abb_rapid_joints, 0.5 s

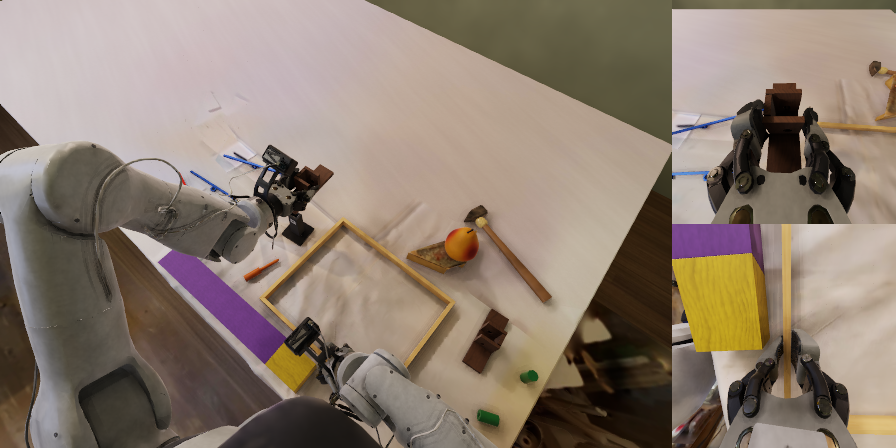R joints -6 -74 -7 -106 -16 4 57, 274 136 17, 0 51 -86, 100 0 0, 10. L joints -62 -54 103 -117 -56 6 47, 520 418 167, 94 8 -33, 8 -100 0, 48. Camera 177 17 868, 38 33 -86, 66 -75 0
T_ROB_R: MoveAbsJ [-6.4,-74.4,-6.7,-106.4,-16.5,4.0,56.7], vmax, fine, tool0;
T_ROB_R: g_MoveTo 9.5;
T_ROB_L: MoveAbsJ [-62.0,-53.9,103.5,-116.9,-56.4,6.1,46.6], vmax, fine, tool0;
T_ROB_L: g_MoveTo 47.8;

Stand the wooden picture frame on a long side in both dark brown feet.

T_ROB_R: MoveAbsJ [-3.2,-71.9,-2.2,-110.7,-12.2,4.4,61.3], vmax, fine, tool0;
T_ROB_R: g_MoveTo 0.0;
T_ROB_L: g_MoveTo 4.3;
